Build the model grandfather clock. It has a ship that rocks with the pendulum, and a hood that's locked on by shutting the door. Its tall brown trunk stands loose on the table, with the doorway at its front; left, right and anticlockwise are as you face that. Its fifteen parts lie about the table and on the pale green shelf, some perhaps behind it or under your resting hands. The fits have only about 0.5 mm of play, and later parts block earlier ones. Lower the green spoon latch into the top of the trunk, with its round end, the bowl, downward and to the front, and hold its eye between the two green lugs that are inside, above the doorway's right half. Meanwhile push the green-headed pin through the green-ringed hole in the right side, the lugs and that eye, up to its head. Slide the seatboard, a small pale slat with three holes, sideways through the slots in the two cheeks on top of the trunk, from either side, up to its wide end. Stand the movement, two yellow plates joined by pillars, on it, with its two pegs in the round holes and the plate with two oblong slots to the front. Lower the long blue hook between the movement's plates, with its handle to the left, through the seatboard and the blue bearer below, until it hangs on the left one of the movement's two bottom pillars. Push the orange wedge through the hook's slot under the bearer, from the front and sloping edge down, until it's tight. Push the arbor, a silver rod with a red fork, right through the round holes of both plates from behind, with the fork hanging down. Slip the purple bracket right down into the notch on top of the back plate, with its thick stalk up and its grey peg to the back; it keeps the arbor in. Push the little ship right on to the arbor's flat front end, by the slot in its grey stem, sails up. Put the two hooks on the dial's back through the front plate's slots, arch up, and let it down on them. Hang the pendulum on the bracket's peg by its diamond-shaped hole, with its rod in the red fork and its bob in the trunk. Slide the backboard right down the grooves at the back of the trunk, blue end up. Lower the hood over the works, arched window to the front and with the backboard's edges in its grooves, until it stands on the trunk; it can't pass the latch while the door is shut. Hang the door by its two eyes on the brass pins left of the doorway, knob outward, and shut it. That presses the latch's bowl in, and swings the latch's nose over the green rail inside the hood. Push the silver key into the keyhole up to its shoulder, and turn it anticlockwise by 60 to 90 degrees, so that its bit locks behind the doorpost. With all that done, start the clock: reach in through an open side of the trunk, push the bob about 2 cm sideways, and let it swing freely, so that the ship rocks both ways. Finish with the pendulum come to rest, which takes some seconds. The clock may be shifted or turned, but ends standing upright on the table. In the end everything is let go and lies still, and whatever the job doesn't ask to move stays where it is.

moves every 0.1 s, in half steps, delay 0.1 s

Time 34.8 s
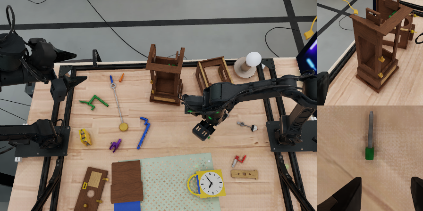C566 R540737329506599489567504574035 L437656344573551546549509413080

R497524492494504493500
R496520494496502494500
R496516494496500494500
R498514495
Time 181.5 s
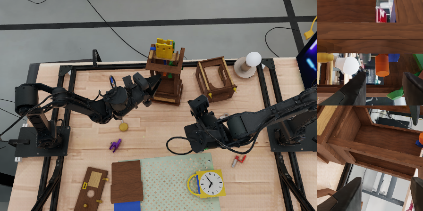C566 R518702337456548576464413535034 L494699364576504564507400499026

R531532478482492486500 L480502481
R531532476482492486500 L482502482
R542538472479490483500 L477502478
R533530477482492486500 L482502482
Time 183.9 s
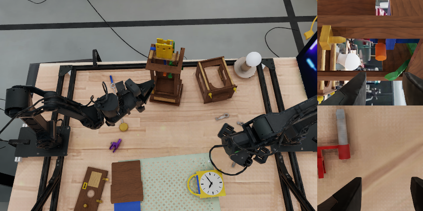C566 R560739308492600501415492552034 L489699359576504564507400499026

R516514487491496494500
R516514487491496494500
R513510490493496495500
R512508492493498495500
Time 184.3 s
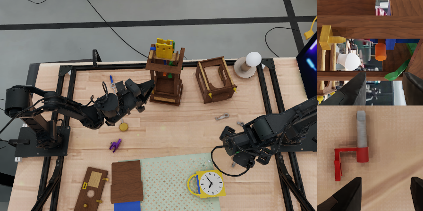C566 R563742306495600497414497551034 L489699359576504564507400499026

R511508494495498496500
R509506495495498496500
R507506494
R507506494496498498500
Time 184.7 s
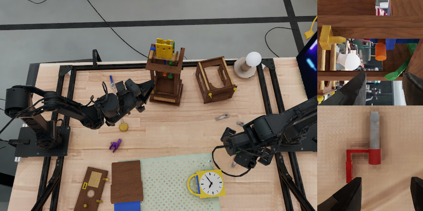C566 R565743305498600494413501550034 L489699359576504564507400499026

R507506494496496498500
R503504497
hold
hold
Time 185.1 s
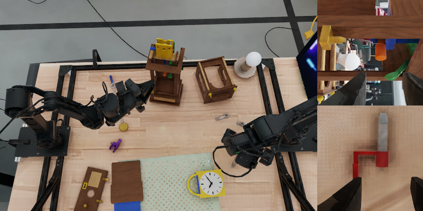C566 R566744304499600492412503548034 L489699359576504564507400499026

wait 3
R498516499498502499494
R499530497498502499494
R501528498500502500494
R499522497
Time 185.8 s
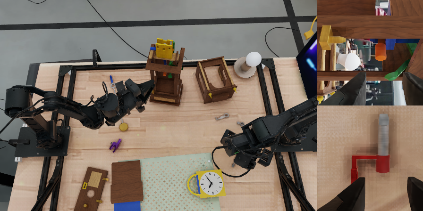C566 R566748304499600491413504549028 L489699359576504564507400499026

R498522499
R498520499
R498512499
R501510498
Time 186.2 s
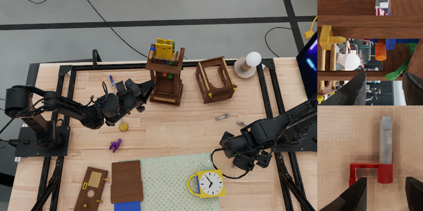C566 R565751304499600491413503549027 L489699359576504564507400499026

R500512500
R500512500
R500510500
R500510500
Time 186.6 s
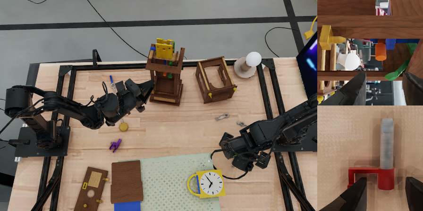C566 R565753303499600491413504549027 L489699359576504564507400499026

R500510500
R500506500
R500504500500500500494
R500502500500500500494
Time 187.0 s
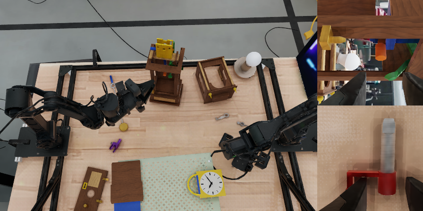C566 R565755303499600490413504549025 L489699359576504564507400499026

R500500500500500500488
R502500501501500498488
R502500501501500498490
R500500500500500500493
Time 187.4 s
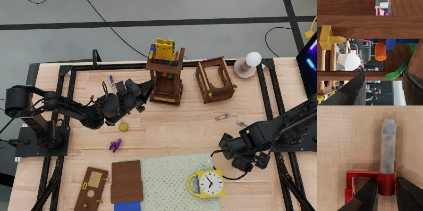C566 R565755303499600490413504549012 L489699359576504564507400499026

R500500500500500500493
R502502501500500500495
R500502500500500500495
R500500500500500500504
hold
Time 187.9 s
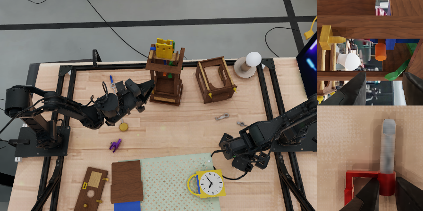C566 R565755303499600490413504549012 L489699359576504564507400499026

hold
hold
R502480501 L504496495511494511500
R502458501 L506494491521486522500
R492440514501498507500 L509490489523484524500
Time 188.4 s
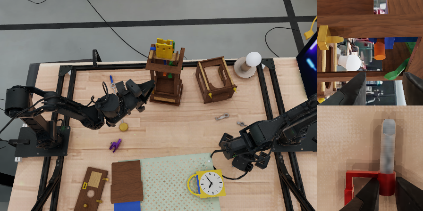C566 R566751303499600491413504549012 L490699358574505567513401492026

R486436529502498512500 L506492491520486521500
R485442533503498514500 L505492493517490518500
R483448541504498517500 L510486491517490518500
R480452550506496522500 L515480491517490518500
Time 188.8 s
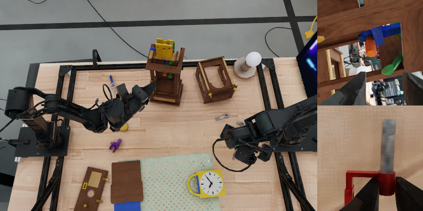C566 R563740309490599492413495548012 L491697356567505574528406481026

R479452556507496525500 L516476487517490516500
R488470536504496517500 L510486491511494511500
R485468533502498516500 L515482491511494511500
R477458540503498520500 L520470487514492514500
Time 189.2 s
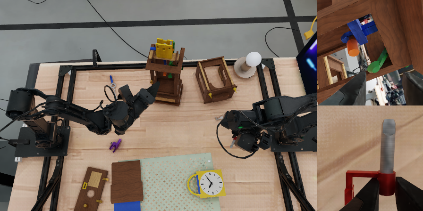C566 R559733318478597495413482546012 L495694354563504577537411474026

R473448552503498525500 L524462484519490516500
R482466534502498516500 L515478489513494512500
R473456539504498523500 L519468490514492514500
R458438556504498532500 L527452487520488521500
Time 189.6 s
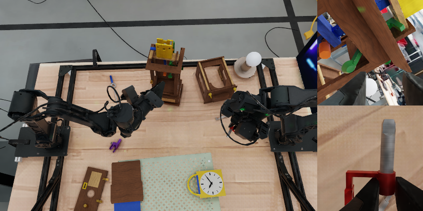C566 R555725327464593496416470545012 L499688352559501581547418467026

R450430560507498535500 L523452490521486523500
R456440545508500529500 L517466496517486522500
R459448537505500524500 L514474503514488519500
R475466524505500515500 L507482503508492512500
